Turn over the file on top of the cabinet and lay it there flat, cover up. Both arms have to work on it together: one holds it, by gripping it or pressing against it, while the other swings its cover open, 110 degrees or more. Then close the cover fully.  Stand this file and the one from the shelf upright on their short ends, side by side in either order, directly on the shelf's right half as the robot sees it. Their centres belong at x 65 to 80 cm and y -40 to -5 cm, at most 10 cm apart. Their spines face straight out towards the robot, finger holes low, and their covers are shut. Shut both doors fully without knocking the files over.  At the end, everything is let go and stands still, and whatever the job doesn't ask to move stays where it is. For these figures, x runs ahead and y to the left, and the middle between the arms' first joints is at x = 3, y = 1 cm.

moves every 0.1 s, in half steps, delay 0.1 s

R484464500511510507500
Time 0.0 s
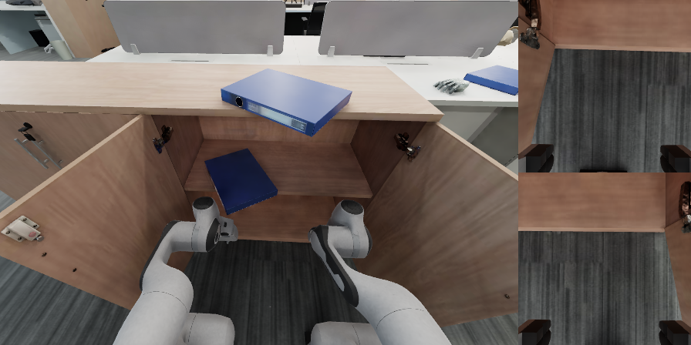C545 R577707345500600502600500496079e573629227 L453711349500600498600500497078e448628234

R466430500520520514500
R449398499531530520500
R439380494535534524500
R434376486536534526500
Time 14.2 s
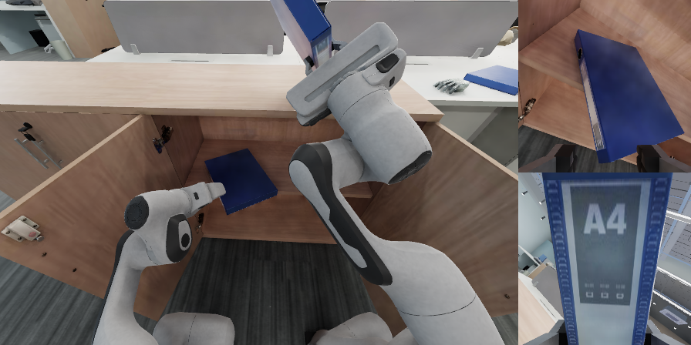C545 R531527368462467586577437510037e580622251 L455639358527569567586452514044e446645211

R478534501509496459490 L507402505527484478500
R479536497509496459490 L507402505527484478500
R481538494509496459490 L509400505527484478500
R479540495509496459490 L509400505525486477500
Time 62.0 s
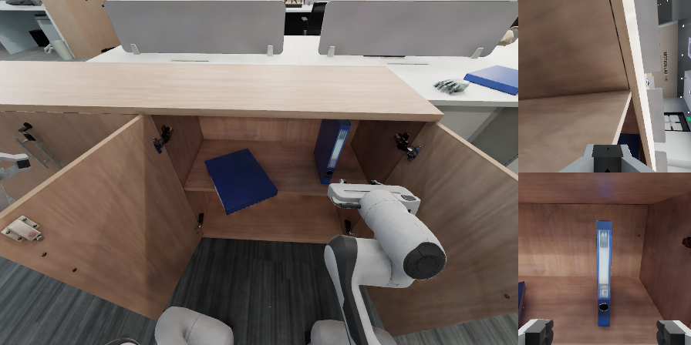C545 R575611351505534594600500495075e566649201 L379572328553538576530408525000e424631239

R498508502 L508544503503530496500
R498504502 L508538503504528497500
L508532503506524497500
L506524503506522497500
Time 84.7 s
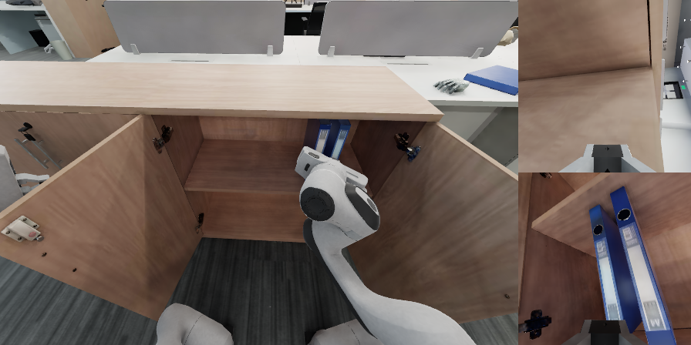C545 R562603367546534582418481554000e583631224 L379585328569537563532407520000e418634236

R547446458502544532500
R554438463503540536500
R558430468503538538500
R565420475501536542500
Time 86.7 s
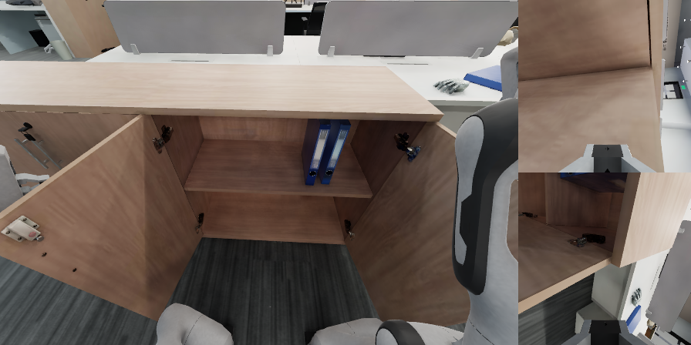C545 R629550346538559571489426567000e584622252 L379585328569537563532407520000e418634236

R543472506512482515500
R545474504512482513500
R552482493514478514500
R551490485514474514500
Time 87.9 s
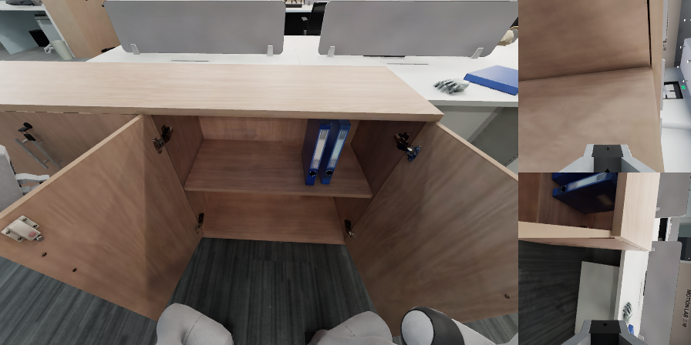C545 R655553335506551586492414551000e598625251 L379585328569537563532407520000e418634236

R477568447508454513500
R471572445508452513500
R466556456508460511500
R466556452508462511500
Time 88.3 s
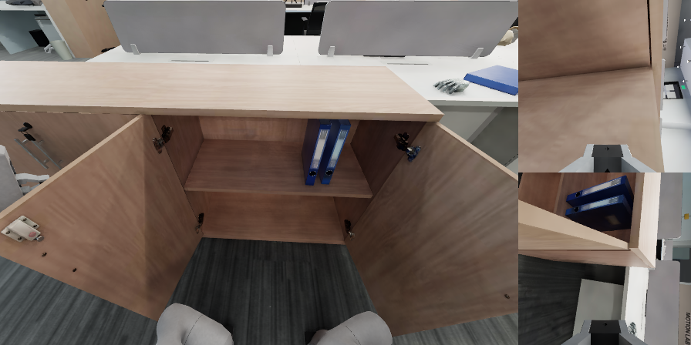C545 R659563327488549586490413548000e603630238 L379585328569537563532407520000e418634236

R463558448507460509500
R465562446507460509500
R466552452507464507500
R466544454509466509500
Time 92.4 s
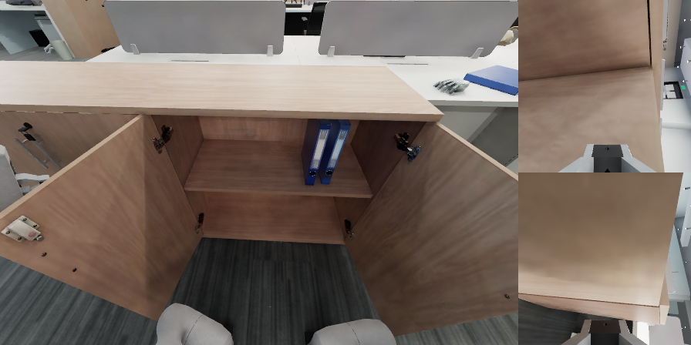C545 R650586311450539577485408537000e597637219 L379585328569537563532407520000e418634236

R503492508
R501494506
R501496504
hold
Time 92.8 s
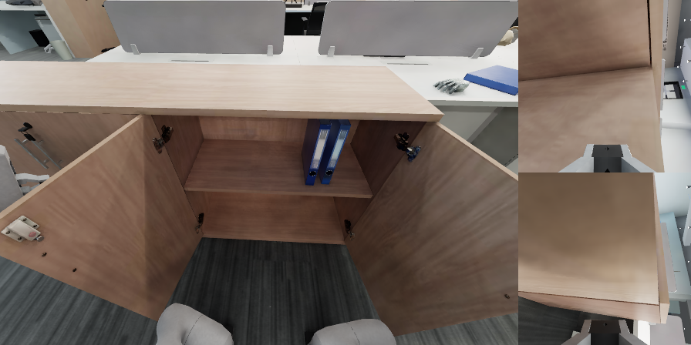C545 R650585312451541577484409538000e597636221 L379585328569537563532407520000e418634236

hold
R499502496
R499502496
R497502496
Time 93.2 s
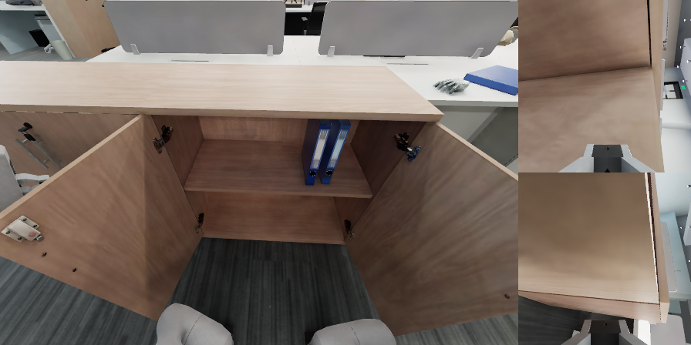C545 R651584312451541577484409538000e598636221 L379585328569537563532407520000e418634236

R497500496
R497500496
R497500496
R497500496
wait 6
R498502502
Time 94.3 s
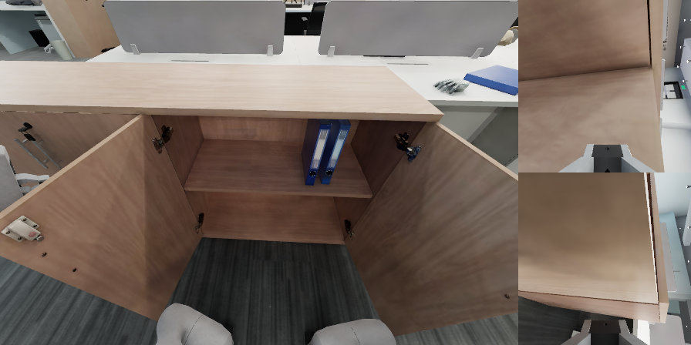C545 R651584312451541577484409538000e597636221 L379585328569537563532407520000e418634236

R498502502
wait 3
R477502497 L514500486
R457502496500502500500 L529500472
R436502490502508502500 L539500459
R424502488504516503500 L544500452500500500500
R414502487507524505500 L551502455500498498500
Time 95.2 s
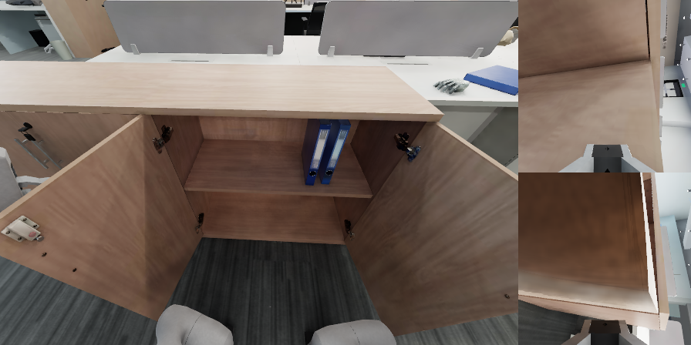C545 R645584311451541577483409537000e594637218 L383584324569537562533407519000e420635233

R406506488507526507500 L555504461499494496500
R422506490507520507500 L543506474499494496500
R423506496507520509500 L544506484501490494500
R423508500509522509500 L551506487503488492500
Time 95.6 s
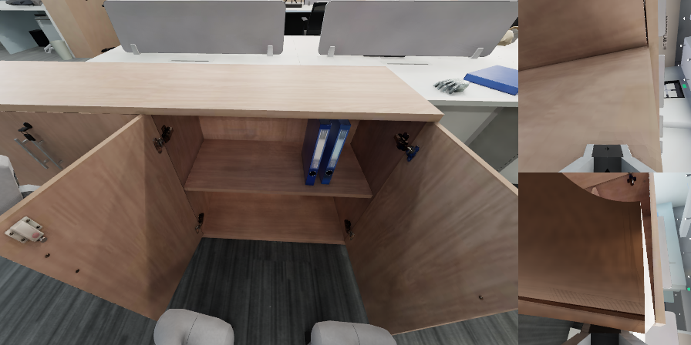C545 R632583310458538582487408536000e582640210 L390584318568538563533408519000e426636226

R430508505509522509500 L549504490503486492500
R425510510507524509500 L559504490505484489500
R417510513507524509500 L565504489507484489500
R419508515507522507500 L563504492506484487500
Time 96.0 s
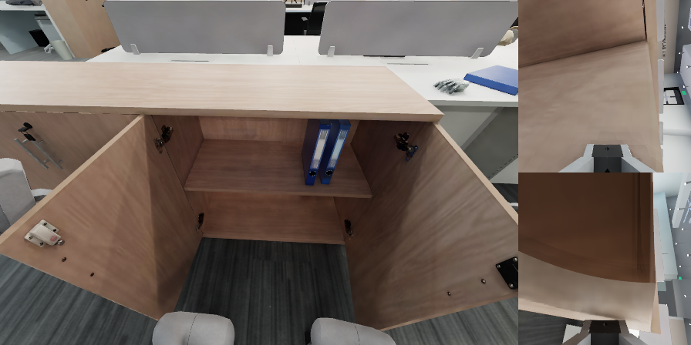C545 R620583310464534587492406533000e571645204 L398584317563537568532407520000e434639219

R418508521503516506500 L572504493508484487500
R419508525501512506500 L578504496508482485500
R425506526501508506500 L576502498510482483500
R428506534501506504500 L581502502510484483500
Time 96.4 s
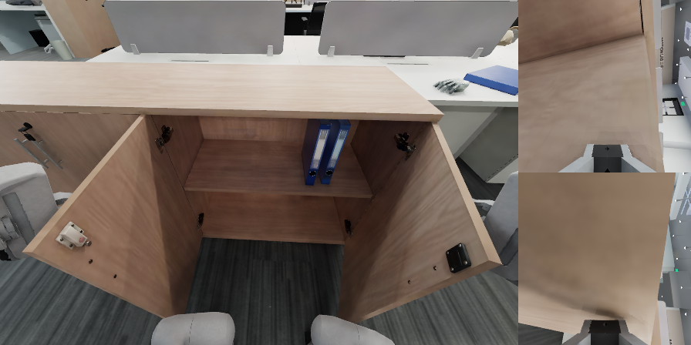C545 R605584313469533589494406532000e562649202 L409584315557535574530407521000e444643212

R429504540499506504500 L583502505510484483500
R433504541499506504500 L579502506510486483500
R432502547499504504500 L580502512506490485500
R432502553499504504500 L580502514504494487500
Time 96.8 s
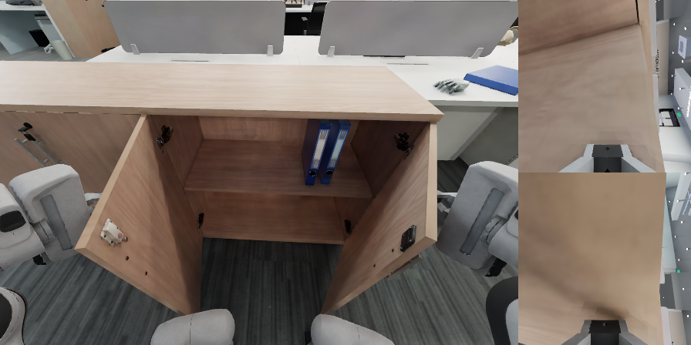C545 R593584318469534589494406533000e559650201 L423584316552531580526406520000e454648207

R438500552499504504500 L575500518504496487500
R441500560499506504500 L576498524504500487500
R442498566499506504500 L574496529502500488500
R449498571499506504500 L571496531502502488500
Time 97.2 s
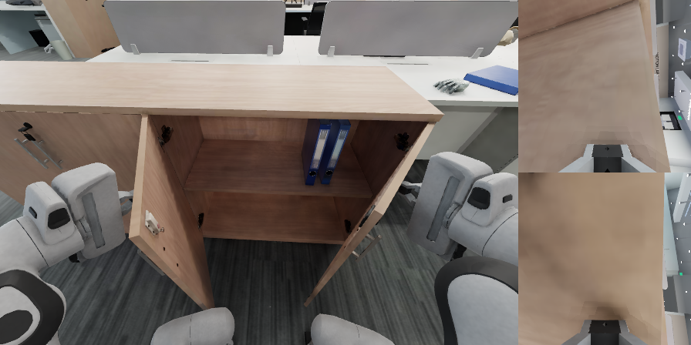C545 R581585325468535588493406534000e557650202 L437585318550532581526406520000e461652205

R452496581499506504500 L569494535500502488500
R457494588499506504500 L570492541500502488500
R464492591499504504500 L566492542500502488500
R466492597499504504500 L565492548500502488500
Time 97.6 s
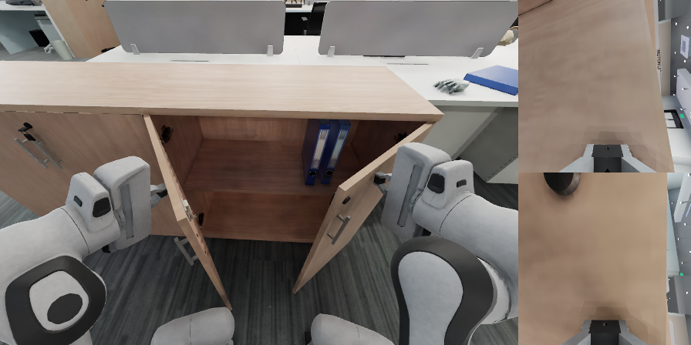C545 R570585333468535588493406534000e555648205 L450586323550533580527406521000e463652205

R467490601499504504500 L564490554500502488500
R473488598499506504500 L558488555500500486500
R476484598499506504500 L555488563500500486500
R480482597499506504500 L552486574500500486500
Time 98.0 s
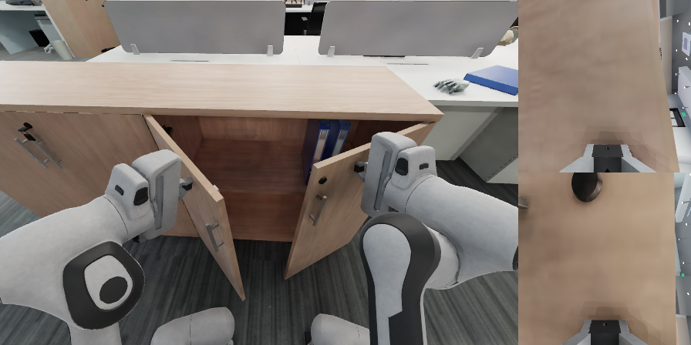C545 R562587345468536588492407535000e554643210 L464586329551534579528406522000e466652206

R486480593499504506500 L546484577500502486500
R490478592501504506500 L544482587498502486500
R494478590501504506500 L542482593498502486500
R495478585501504506500 L538480592498502486500
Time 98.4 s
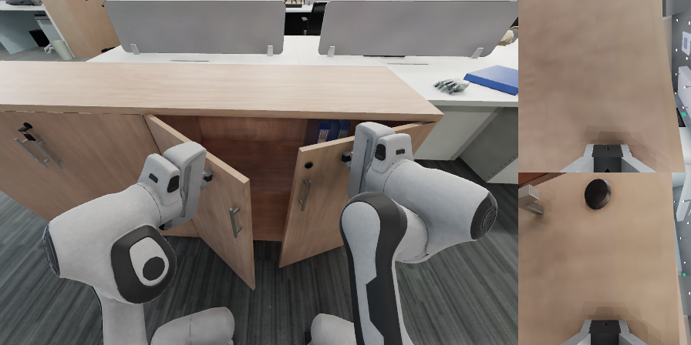C545 R558587355468536588492407535000e554639216 L473587338551534579528407521000e467649209

R499478583501504506500 L537476596498502486500
R501478583501504506500 L535472600500502486500
R504478574501504504500 L526468591500502486500
R504480576501504504500 L525468598500502486500
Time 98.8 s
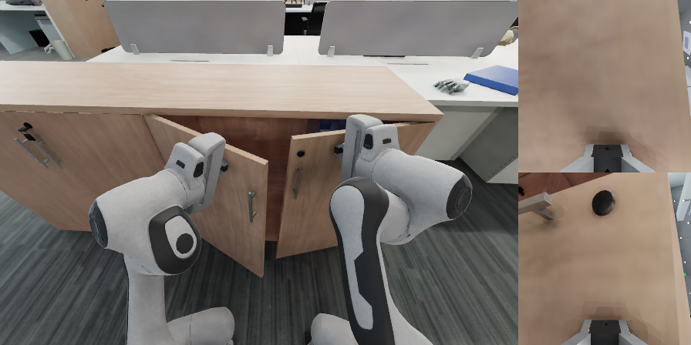C545 R556587363468536588492407536000e555635221 L481589348550534580528407521000e468645214

R504480578501504506500 L524466604500502486500
R509480565501504506500 L513466585500502486500
R511480565501504506500 L512466589500502486500
R510480563501504506500 L510466591500502486500
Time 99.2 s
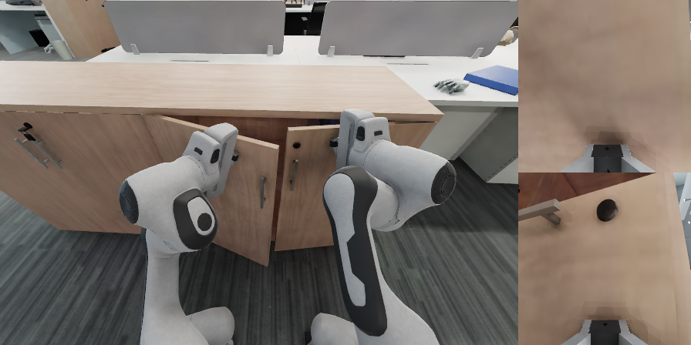C545 R554587370468536588492407536000e556632226 L487589358550534579528407522000e468640220

R513480565501504506500 L508466594500502486500
R513480567501504506500 L507466598500502486500
R513482567503504506500 L503466596500502486500
R513482567503504504500 L500466593500502486500
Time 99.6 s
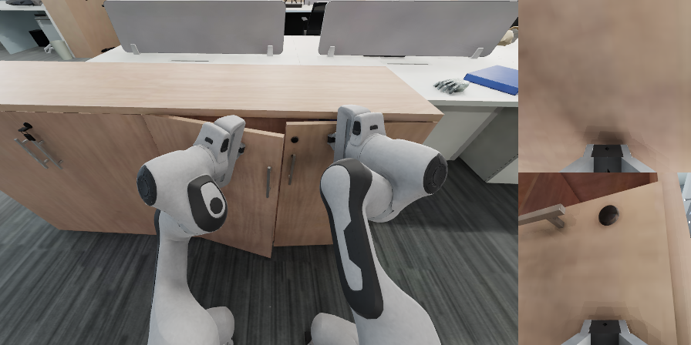C545 R554587375468536588493407536000e556630230 L490589367550534580529407522000e468635226

R515482556503504504500 L495468585500504486500
R516482544 L492468578500504486500
R517482536 L486470562502502486500
R518484530 L485470558502502486500
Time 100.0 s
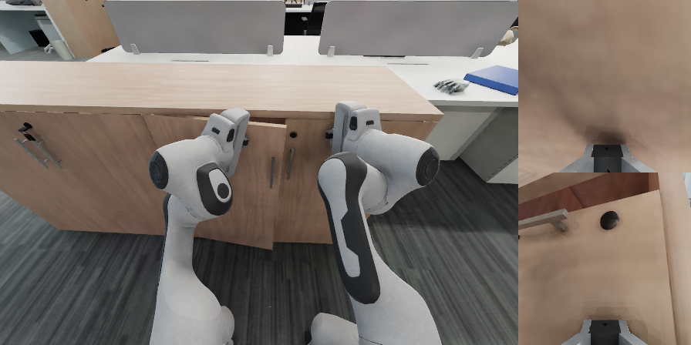C545 R554586379468536588493407536000e557628233 L492588374550535579528407523000e468632231

R518484526 L483472555502502488500
R515488524 L483472553502502488500
R511492521 L482472549502502488500
R506496513 L482474549502502488500
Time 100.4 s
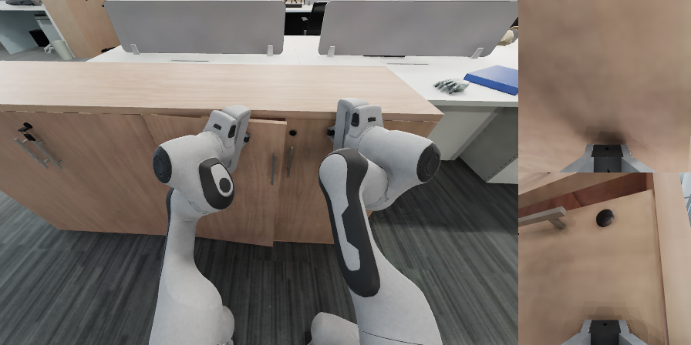C545 R555585380469535588494407535000e557627235 L493588377551534579528407523000e467630234

R506496513 L482474551502502488500
R506496513 L483476553502502488500
R506496513 L481476553502502488500
R506496513 L480476549502502488500
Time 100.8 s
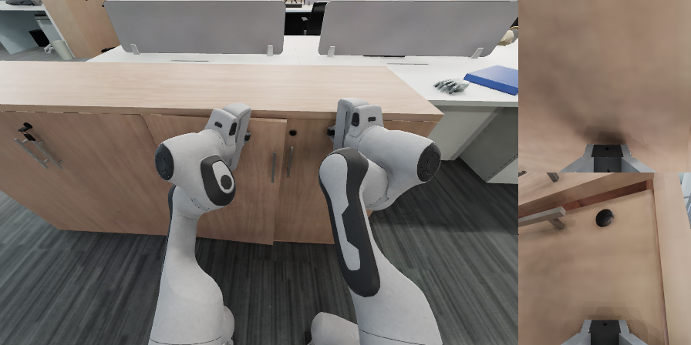C545 R555585380469535588494407535000e557627235 L493588379551534579528407522000e467629236

R506496513 L479476543502502488500
R506496513 L479476539503502490500
R506496513 L479476537503502490500
R506496513 L478476535503502490500
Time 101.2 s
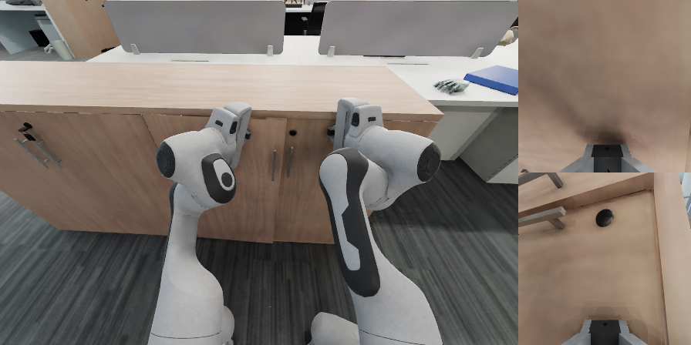C545 R555585380469535588494407535000e557627235 L493587380551534579527406523000e467629237

R506496513 L478476535503502490500
R506496513 L480480533501502490500
R506496513 L485488526501502494500
R506496513 L492494515
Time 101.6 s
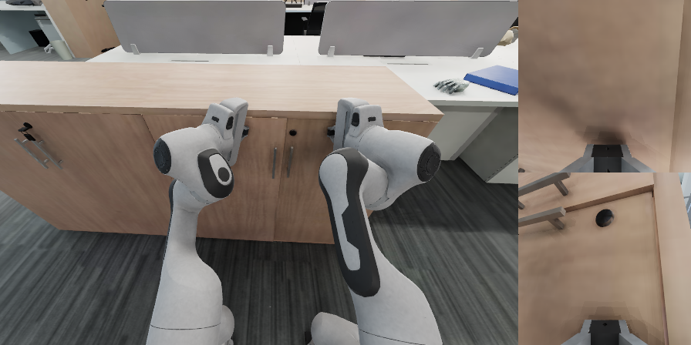C545 R555585380469535588494407535000e557627235 L491585384552531579524405522000e467628239

R506496513 L497496506
R506496513 L497496506
R506496513 L497496506
R516496486 L483496480
R527496456 L470496454
R527496456 L470498454
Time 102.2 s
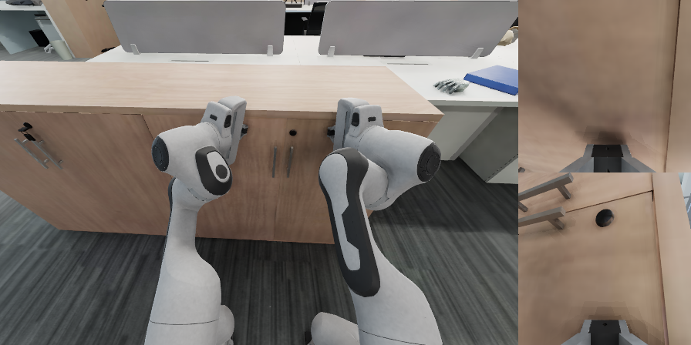C545 R556585380469535588494407535000e557628234 L489584384552530579523405521000e466628240

R533498429 L470504425
R530506407 L473510403
R521512415 L482516408
R520518409 L479524402
